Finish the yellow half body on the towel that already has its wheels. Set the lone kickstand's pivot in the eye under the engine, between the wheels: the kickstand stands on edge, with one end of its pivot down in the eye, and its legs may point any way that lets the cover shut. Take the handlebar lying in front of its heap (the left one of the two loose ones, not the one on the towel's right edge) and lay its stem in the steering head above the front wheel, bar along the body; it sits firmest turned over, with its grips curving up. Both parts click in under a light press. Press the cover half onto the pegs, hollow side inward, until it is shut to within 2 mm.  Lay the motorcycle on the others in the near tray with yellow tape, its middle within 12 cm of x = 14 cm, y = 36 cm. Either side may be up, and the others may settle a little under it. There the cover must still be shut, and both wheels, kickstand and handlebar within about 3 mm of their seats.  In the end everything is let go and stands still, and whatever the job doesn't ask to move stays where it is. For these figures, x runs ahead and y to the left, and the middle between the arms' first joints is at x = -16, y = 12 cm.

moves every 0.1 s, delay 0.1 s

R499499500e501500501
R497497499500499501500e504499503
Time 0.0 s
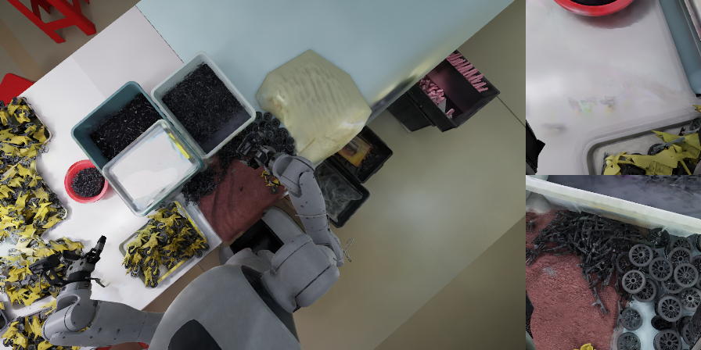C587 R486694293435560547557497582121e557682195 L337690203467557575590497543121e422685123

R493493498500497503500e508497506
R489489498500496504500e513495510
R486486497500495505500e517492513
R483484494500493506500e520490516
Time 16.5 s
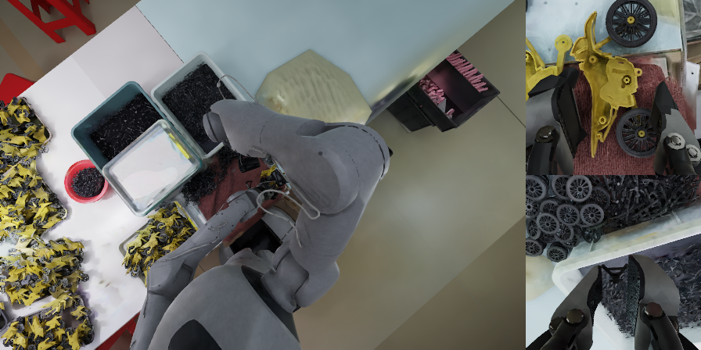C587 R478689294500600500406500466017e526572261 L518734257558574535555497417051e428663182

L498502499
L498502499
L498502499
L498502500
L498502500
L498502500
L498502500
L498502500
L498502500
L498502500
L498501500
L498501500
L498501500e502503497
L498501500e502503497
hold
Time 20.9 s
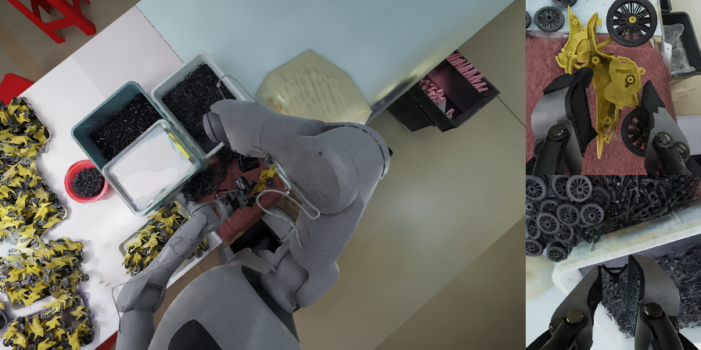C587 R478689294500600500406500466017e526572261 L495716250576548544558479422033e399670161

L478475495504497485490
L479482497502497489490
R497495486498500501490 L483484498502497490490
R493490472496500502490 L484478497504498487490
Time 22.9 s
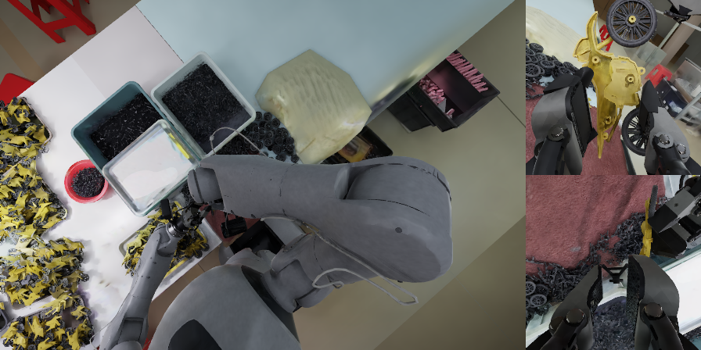C587 R464668237483595473407476473017e536560246 L449684239572471563541446427033e387671129

R482495477 L487489498502498494490e494495500
R474501485 L496493501e492494505
R483503492 L502495501
R485504495 L502495501
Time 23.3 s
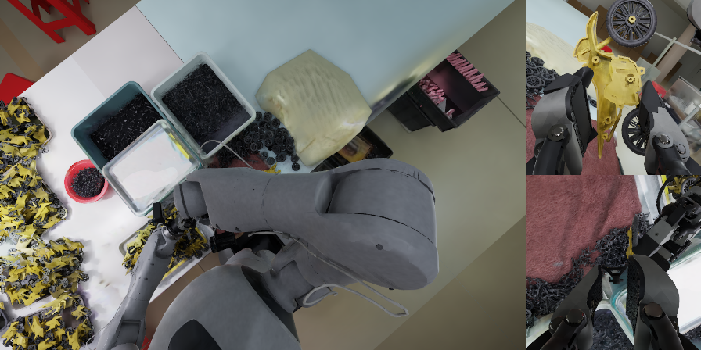C587 R458667231482594472407475473017e531558245 L446683238570467564540444428032e385670128

R481504495 L501495501
R481504495 L501494501e494495506
R488503497 L501495501e493494507
R491505500
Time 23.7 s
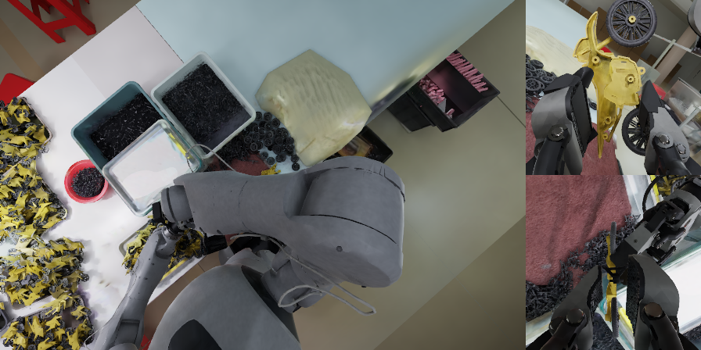C587 R451668229483594472407475473017e524558245 L446682238569466564540445427032e385669129

R492507501
R493507501
R495504500
R496503500 Le492493507
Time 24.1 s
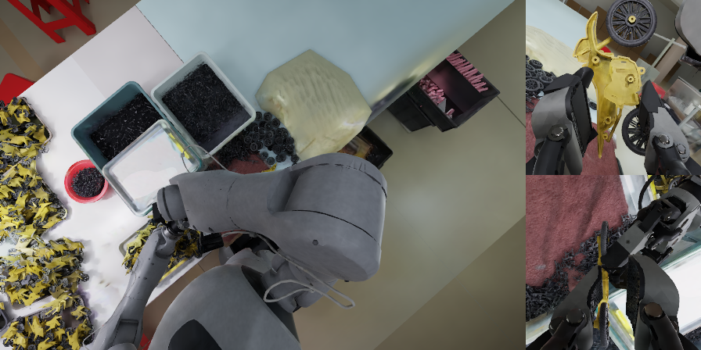C587 R448670229483594472407475473017e520559246 L446682238570466563540445427032e384668130

R496504501 Le492492507
R496505502
R497505502
R497505502
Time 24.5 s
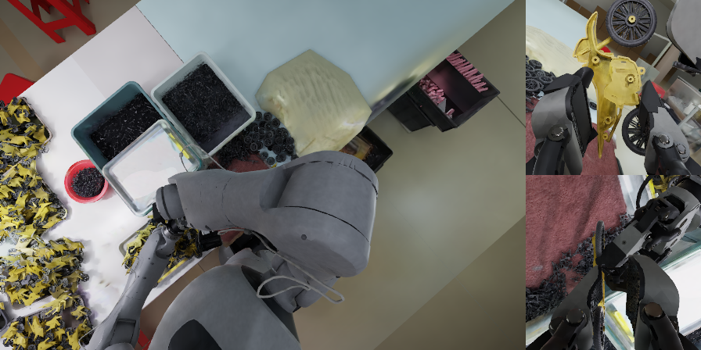C587 R447672229483594472407475473017e518560247 L446682239570466563540445427032e382666131

R498503502
Le495495505
Le496496504
hold
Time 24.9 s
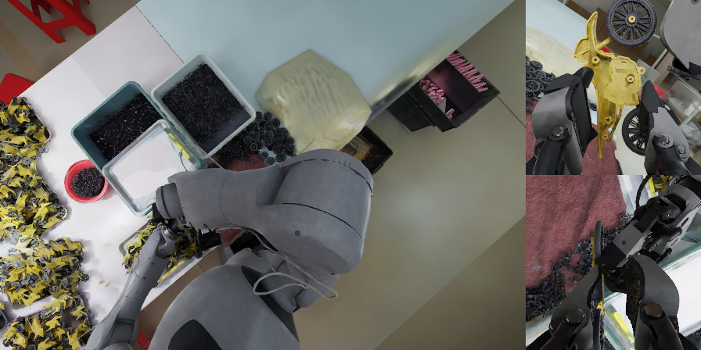C587 R447673230483594472407475473017e517560248 L446681239569466563540445427032e381666132

hold
hold
hold
hold
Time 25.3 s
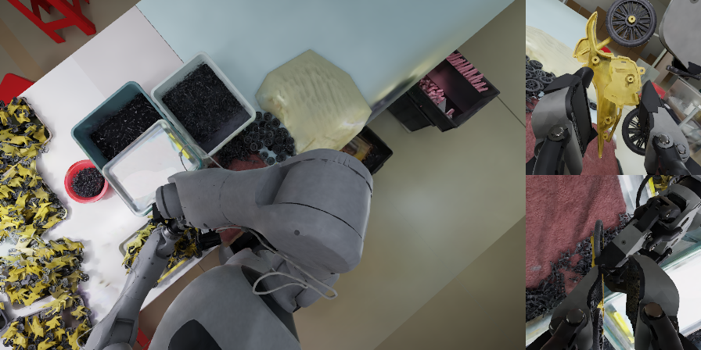C587 R446673230483594472407475473017e517560248 L446682239570466563540445427032e381666132

hold
R500502502
R499503504
R499504505
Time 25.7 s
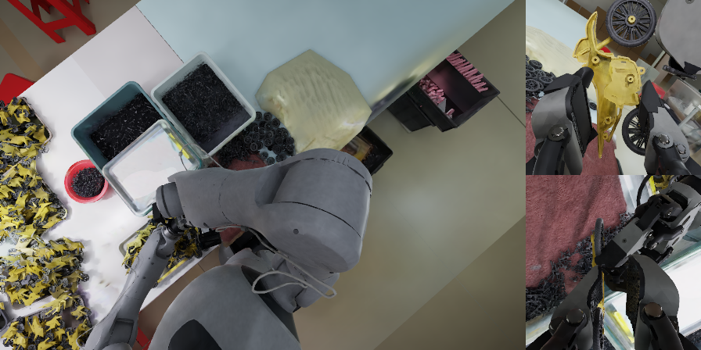C587 R446673230483594472407475473017e517561248 L446682238570466563540445427032e381665132

R499503504499499499490
R500502502
R500502503
R500503503
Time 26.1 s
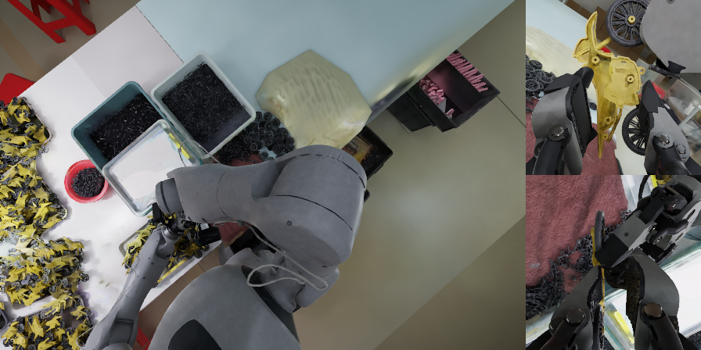C587 R446674232483594471407475472017e516562249 L446682239570466563540445427032e381665132

R500502502
R501502500
R502501500
hold
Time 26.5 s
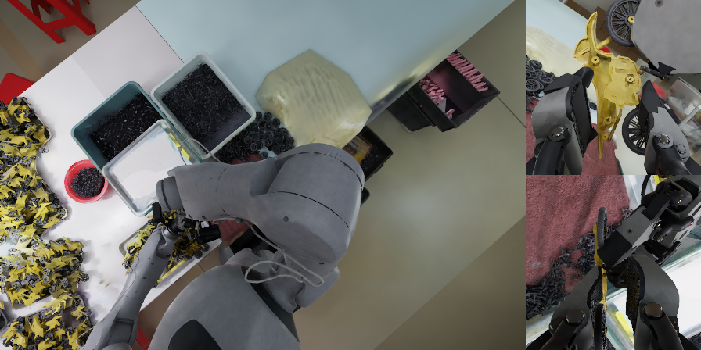C587 R446675233484595472407476472017e515562250 L446682239570466563540445427032e381665132

hold
hold
hold
hold
hold
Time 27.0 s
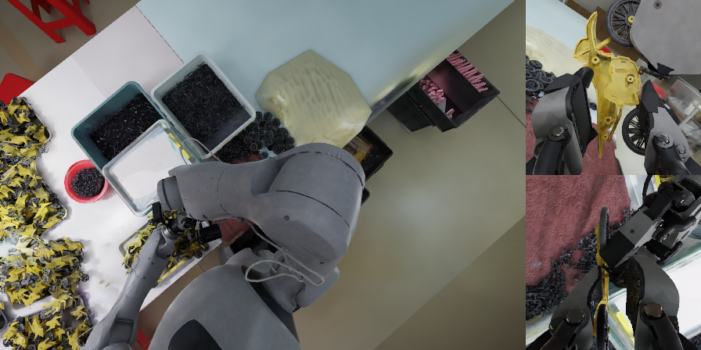C587 R446675233484594471407476472017e515562250 L446682239570466563540445427032e381665132

hold
hold
R500500500500501499490
R501500499499502498490
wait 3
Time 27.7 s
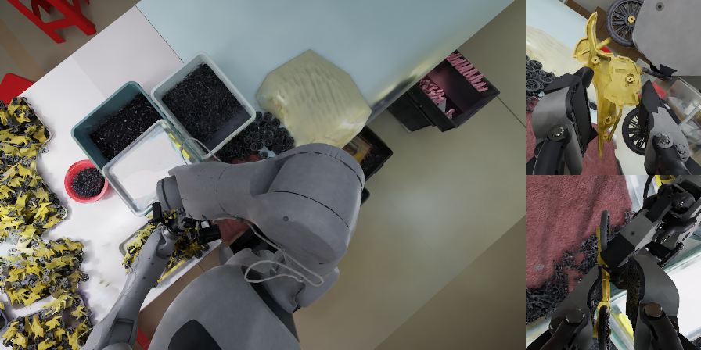C587 R447675233485594471406477474017e515562250 L446682239570466563540445427032e381665132

hold
R500501501
R501501502500501499490
R502501501
R503501501
R503501501
R503501501
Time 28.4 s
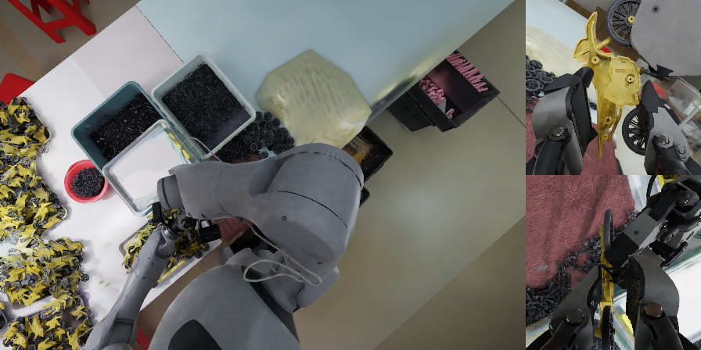C587 R447676233485594471406478475017e515562250 L446682239570466563540445427032e381665132

R503501501
R504501502
R503501501
hold
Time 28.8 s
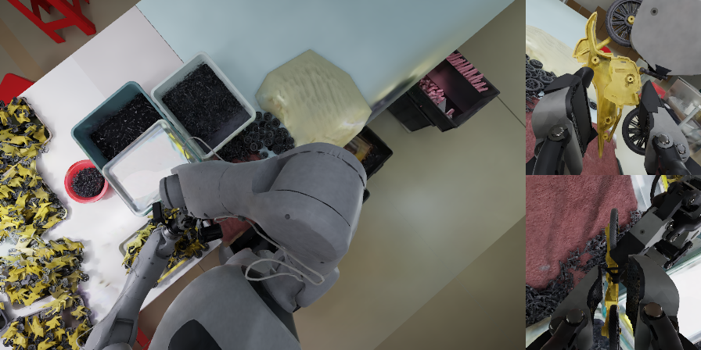C587 R448676234486594471406478474017e516562250 L446682238570466563540445427032e381665132

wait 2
R500500500500500500514
R500500500500500500509
R500500500500500500505
hold
